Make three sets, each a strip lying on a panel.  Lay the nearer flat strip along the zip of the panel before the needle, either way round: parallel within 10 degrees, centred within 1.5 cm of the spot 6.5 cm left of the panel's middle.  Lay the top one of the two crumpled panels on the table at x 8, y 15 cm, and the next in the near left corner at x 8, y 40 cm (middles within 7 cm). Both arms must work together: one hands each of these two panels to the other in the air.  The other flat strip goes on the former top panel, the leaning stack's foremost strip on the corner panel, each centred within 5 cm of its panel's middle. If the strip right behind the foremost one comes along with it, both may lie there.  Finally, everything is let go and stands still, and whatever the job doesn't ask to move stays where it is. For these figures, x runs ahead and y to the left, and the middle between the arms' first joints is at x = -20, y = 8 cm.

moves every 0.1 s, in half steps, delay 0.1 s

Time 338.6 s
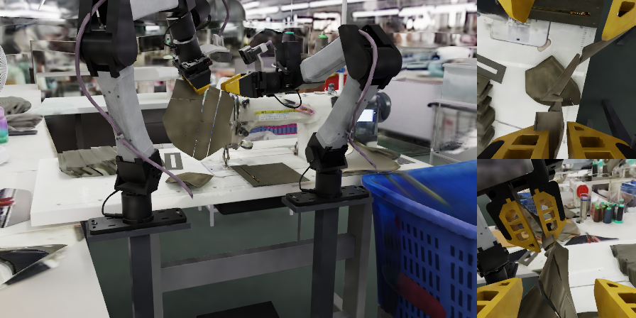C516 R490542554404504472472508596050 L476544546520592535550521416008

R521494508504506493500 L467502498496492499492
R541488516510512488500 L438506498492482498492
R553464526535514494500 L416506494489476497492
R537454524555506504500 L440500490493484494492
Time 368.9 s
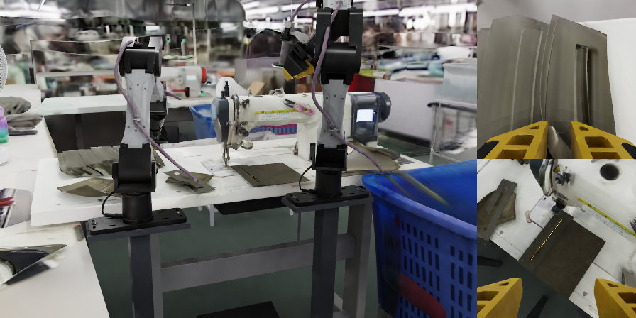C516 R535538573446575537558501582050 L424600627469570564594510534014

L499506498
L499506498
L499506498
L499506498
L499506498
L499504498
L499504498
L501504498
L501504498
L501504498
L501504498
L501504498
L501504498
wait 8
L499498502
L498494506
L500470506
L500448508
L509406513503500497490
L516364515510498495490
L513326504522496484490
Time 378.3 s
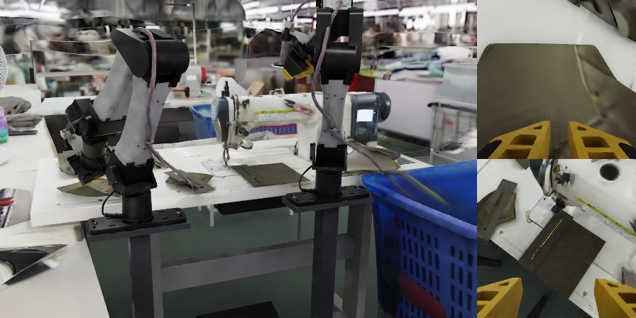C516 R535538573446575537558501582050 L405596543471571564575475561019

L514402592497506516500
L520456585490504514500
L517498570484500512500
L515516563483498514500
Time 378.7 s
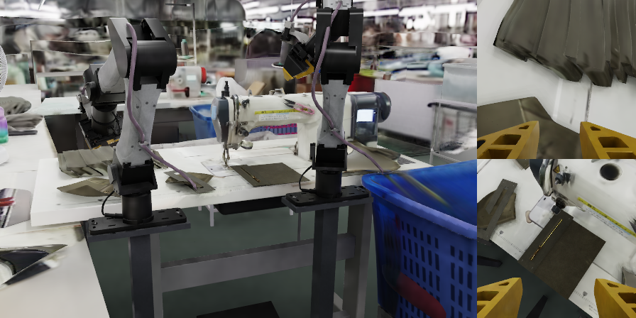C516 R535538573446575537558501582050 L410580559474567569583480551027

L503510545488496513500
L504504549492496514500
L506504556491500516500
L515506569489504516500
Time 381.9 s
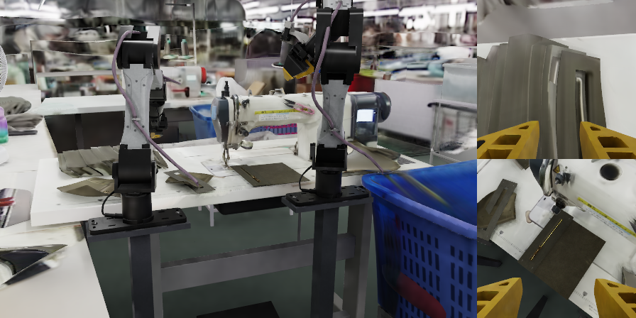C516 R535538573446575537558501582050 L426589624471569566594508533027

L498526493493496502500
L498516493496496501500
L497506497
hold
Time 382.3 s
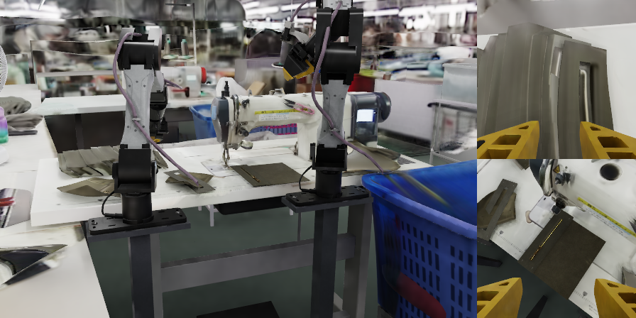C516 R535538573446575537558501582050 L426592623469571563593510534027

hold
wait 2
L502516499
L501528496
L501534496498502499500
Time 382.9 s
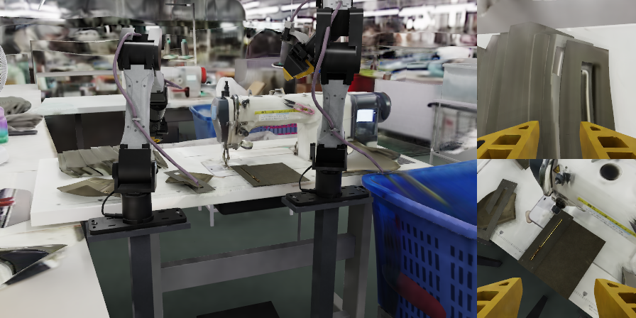C516 R535538573446575537558501582050 L425592623468571563593510535027

L502538492
L503540489
L502540486
L502540486
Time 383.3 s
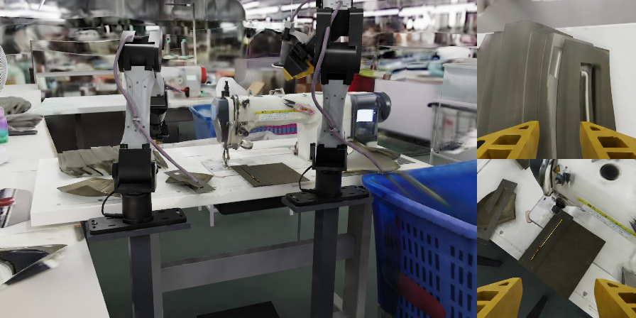C516 R535538573446575537558501582050 L425595624468570564593510535027

L504534487
L504534487
L502532486
L502530486
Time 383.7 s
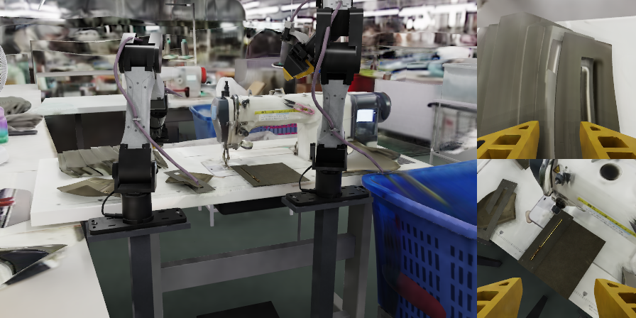C516 R535538573446575537558501582050 L425598624468570564593510535027

L502526486
L504522487
L504520487
L504520487
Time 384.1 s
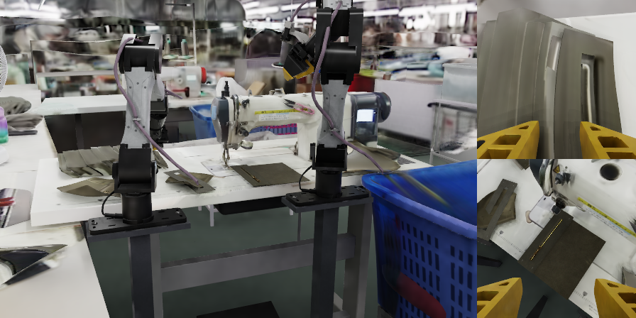C516 R535538573446575537558501582050 L425599624468570564593510535027

L504520487
L503516490
L502512492
L500510492
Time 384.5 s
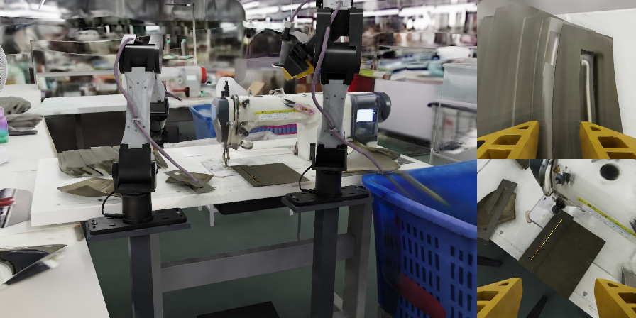C516 R535538573446575537558501582050 L426600623469570564593510535027

L500510494
L500510494
L500508494
L500508494
L499506496
L499506496
L501506496
L501504496
L501504496500502500473
L501504498500502500473
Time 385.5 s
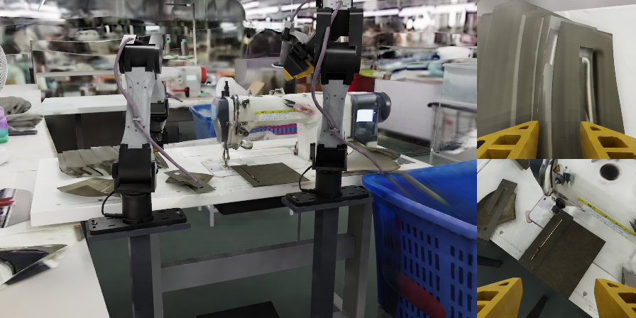C516 R535538573446575537558501582050 L426600623469570564593510534021

L499504496498500499485
L501504496498500499485
L501502498498500501485
L501502498
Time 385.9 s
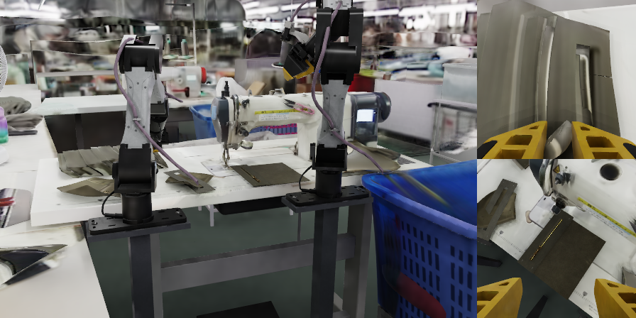C516 R535538573446575537558501582050 L426600623469570564594510534015

L499502498
L499502498
L499502498
L499502498
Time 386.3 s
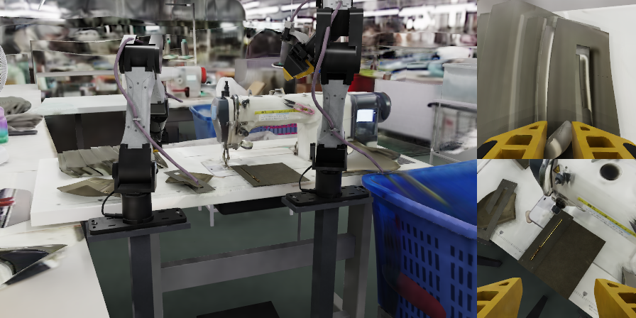C516 R535538573446575537558501582050 L426600623469570564594510534015

L497502497
L497502497
L499502498
L499496498500500500490
L498488499
L498480499502500501490
L499472502506500502490
L499458504508500500490
L498444506510500501490
L499426510514500502490
L498408514520500502490
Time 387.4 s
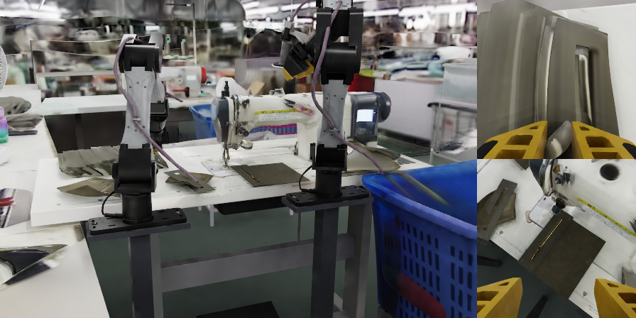C516 R535538573446575537558501582050 L426600622470571564594510533015

L497390518524500503490
L496372522528500504490
L497380524526500504490
L498396522524500503490
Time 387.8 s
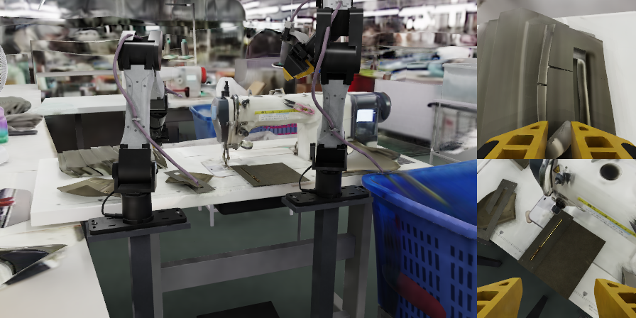C516 R535538573446575537558501582050 L426595621470569566594509533014

L496416520520498502490
L496424520518498503490
L496424520518498503490
L496422520520498504490
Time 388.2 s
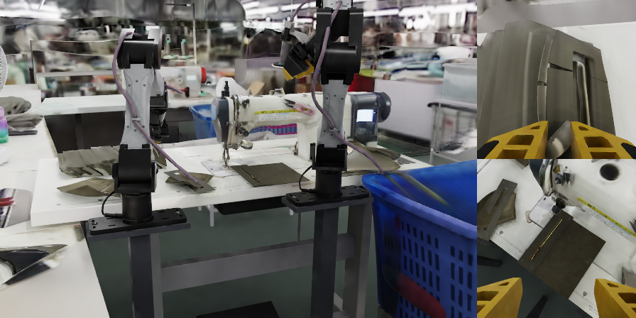C516 R535538573446575537558501582050 L426593622470568567594509533013

L494426519518498503490
L495442517516498503490
L495462515510498501490
L497482511
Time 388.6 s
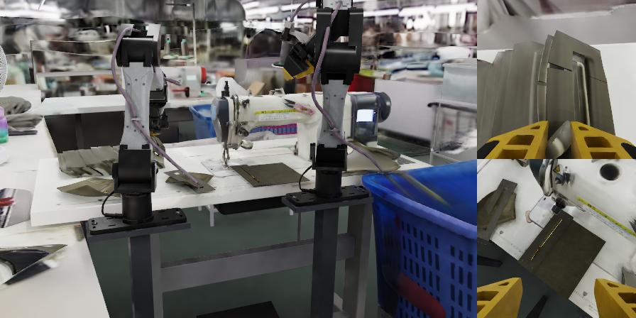C516 R535538573446575537558501582050 L426586623470564571594507534013

L496490507
L497498503
hold
hold
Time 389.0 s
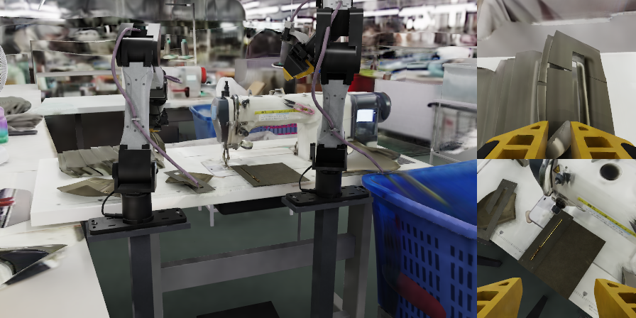C516 R535538573446575537558501582050 L426584624469562572594507534013

hold
L503468470497496491490
L506434439493494481490
L500420423499490477490
L496426424507490477490
L488470413501488477490
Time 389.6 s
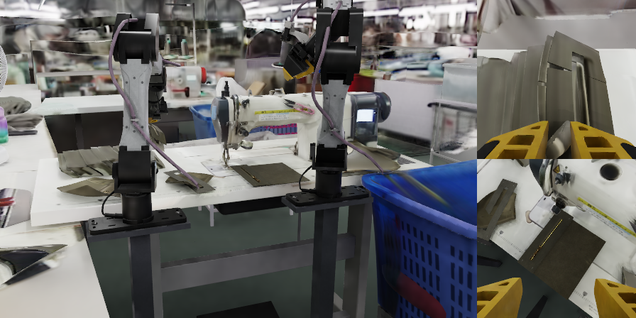C516 R535538573446575537558501582050 L427572616470565570593502537013

L490526428491492481490
L488546428489492482490
L485548418491492483490
L479538404494492484490
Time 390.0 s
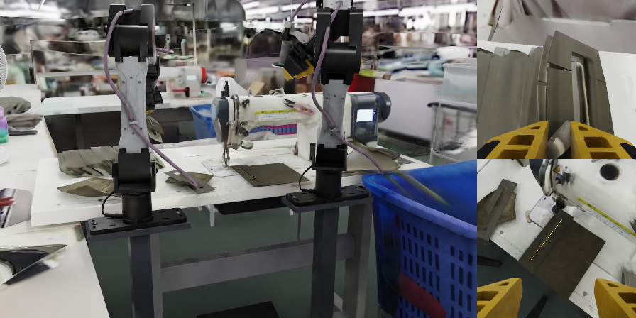C516 R535538573446575537558501582050 L424567606471566570591496542013

L484524428496494486490
L485524431498494487490
L486534423496494486490
L481542404494492486490
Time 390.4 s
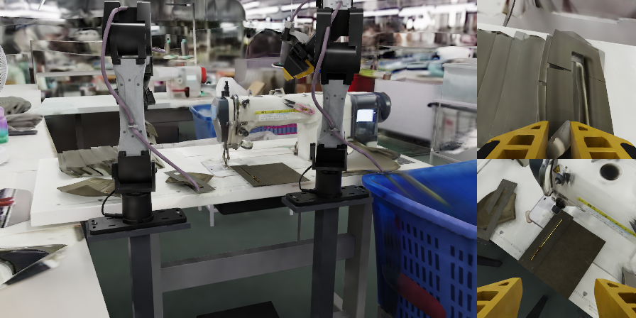C516 R535538573446575537558501582050 L420567594470566569588492546013

L487534431496494486490
L489532432498494487490
L490540422496494486490
L484542407494492484490
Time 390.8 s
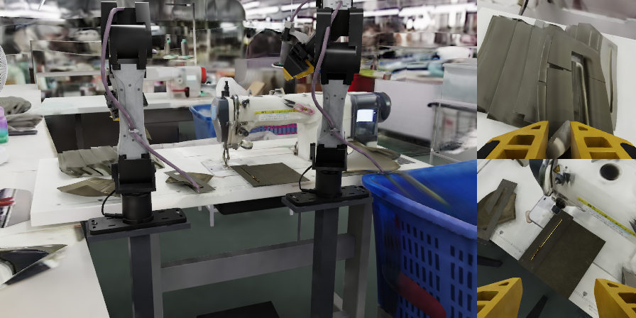C516 R535538573446575537558501582050 L417567583468565569586489550013

L491536433494494486490
L493538431494496486490
L492546421493496483490
L487548404493494483490
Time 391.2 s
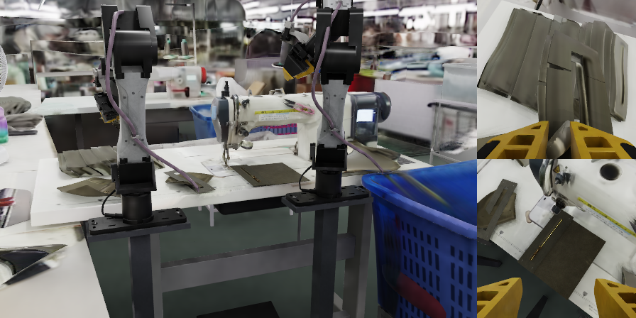C516 R535538573446575537558501582050 L412566572466565569582485555013

L495540432494498486490
L499546435494500486490
L497554426493500483490
L493558410491498483490
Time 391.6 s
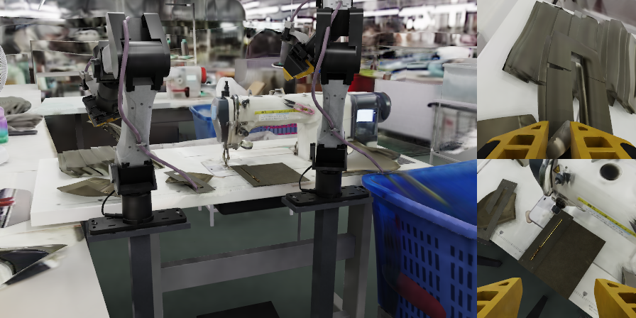C516 R535538573446575537558501582050 L408566560464564568578481559013

L502548438494502486490
L505564449493506488490
L505588447492506485490
L499602439492504485490
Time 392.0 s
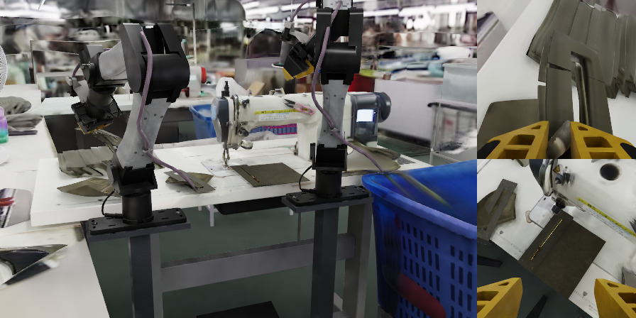C516 R535538573446575537558501582050 L405569549463565566575478563013

L504606457495506488490
L512606474495510488490
L518606482493510488490
L518602482492510485490
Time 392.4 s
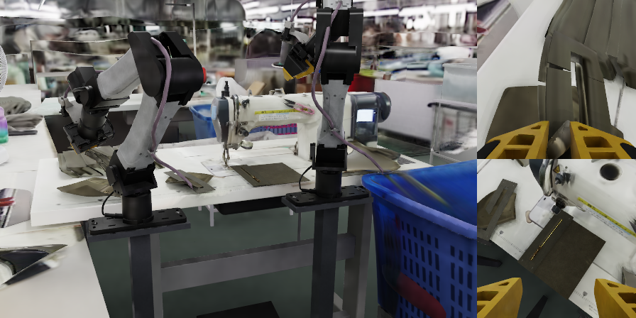C516 R535538573446575537558501582050 L402581543462564566574478564012

L522580484492508485490
L523572486492508485490
L521566492493506488490
L520570489491506487490
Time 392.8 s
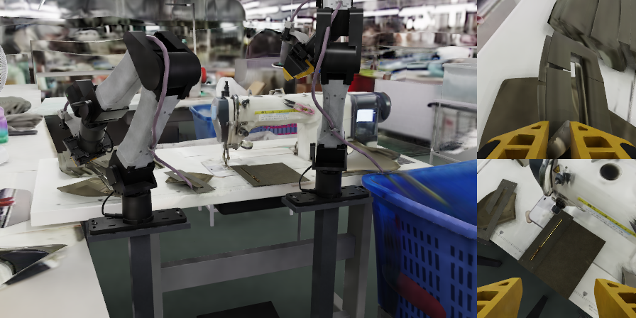C516 R535538573446575537558501582050 L401587543463565567574478563012

L522570488491504487490
L522564488491504487490
L523562486491504487490
L523562486491504487490
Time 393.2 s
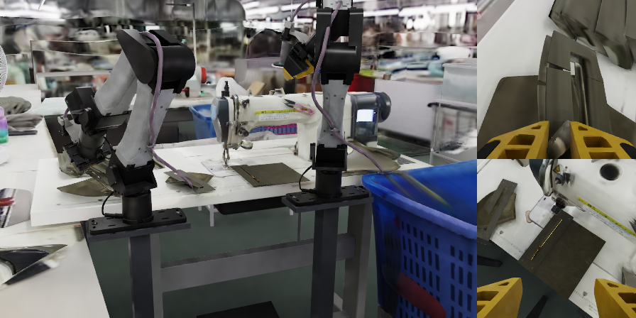C516 R535538573446575537558501582050 L401591544463565567575478563012

L525562487491504487490
L525558487491504487490
L525552485491504487490
L525546485491504487490
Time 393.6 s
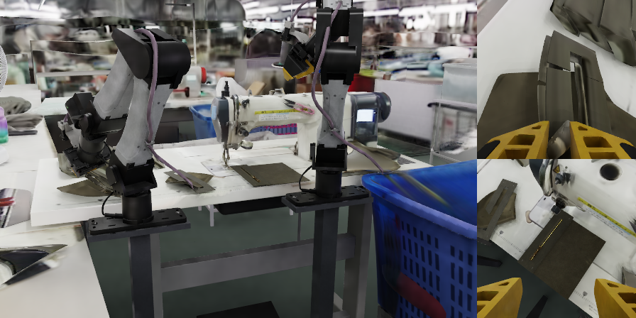C516 R535538573446575537558501582050 L401594544463565567575478563012

L525542485493504488490
L525542487493504488490
L525542487493504488490
L520534489495504488490
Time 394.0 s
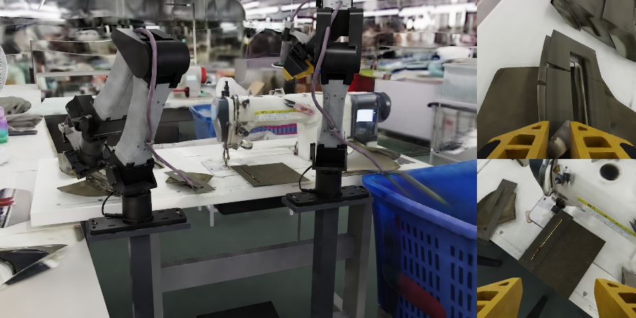C516 R535538573446575537558501582050 L402596543465567566574477563012

L514518496498504493490
L507508498
hold
hold
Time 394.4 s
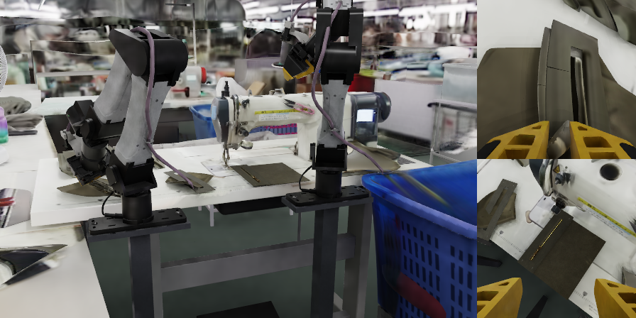C516 R535538573446575537558501582050 L404599542469569565574475562012

hold
hold
L499500498498500499524
L498500499500500500524
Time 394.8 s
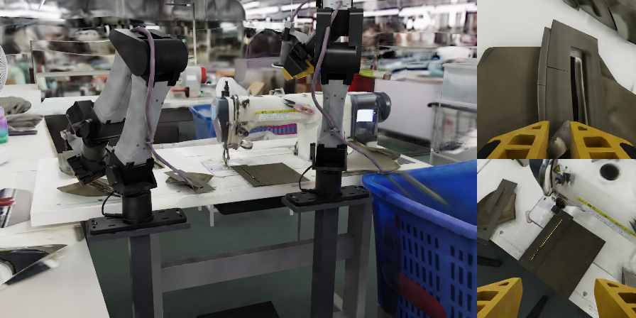C516 R535538573446575537558501582050 L404599542469569565575475562015

L498498499500500500517
hold
hold
hold
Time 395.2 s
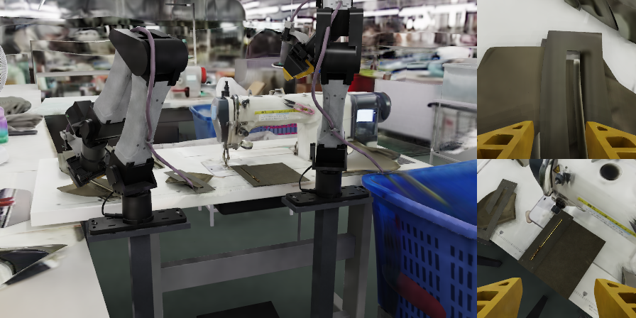C516 R535538573446575537558501582050 L404599542469569565575475562035

L500458500
L502416499
L494364505508500509500
L488336511516500517500
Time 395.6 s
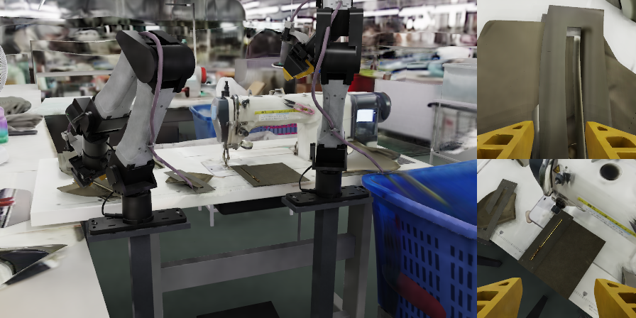C516 R535538573446575537558501582050 L407596538473575561573474563035

L501344498512500514500
L510356486509500511500
L502396494509498511500
L493434502509500511500
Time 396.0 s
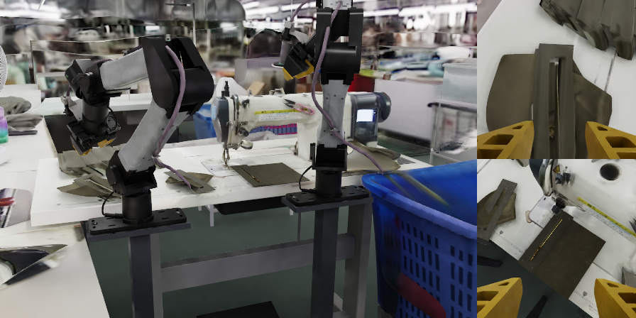C516 R535538573446575537558501582050 L409575537471572563574475563035

L494470505505500506500
L495478503
L494476505
L494476505
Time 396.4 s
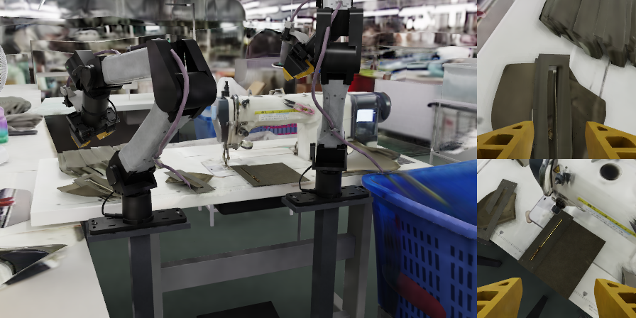C516 R535538573446575537558501582050 L409572537469570564574475562035

L497480503
L498488501
L500496500
hold
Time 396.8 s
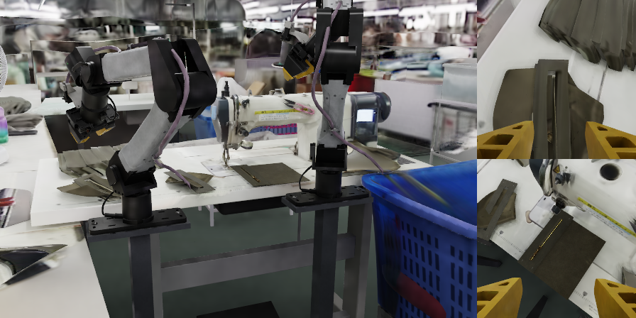C516 R535538573446575537558501582050 L408569537469569565575476562035

hold
hold
hold
hold
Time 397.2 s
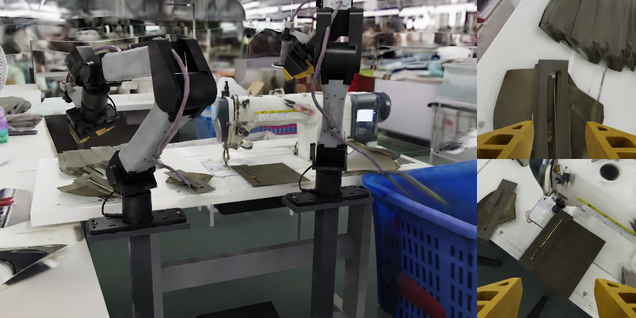C516 R535538573446575537558501582050 L408569537469569565575476562035

hold
hold
hold
hold
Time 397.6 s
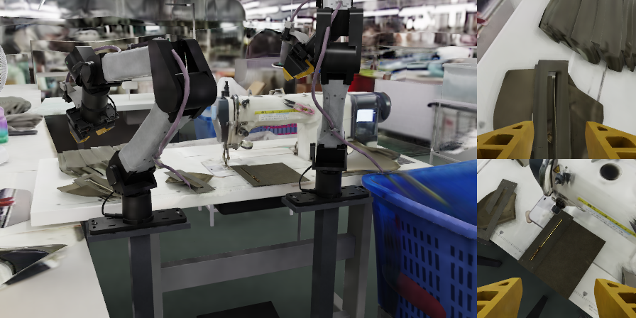C516 R535538573446575537558501582050 L408569537468569565575476562035

hold
hold
hold
hold
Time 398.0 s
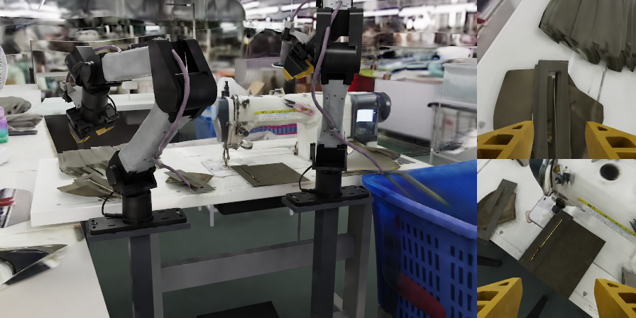C516 R535538573446575537558501582050 L408569537468569565575476562035

done
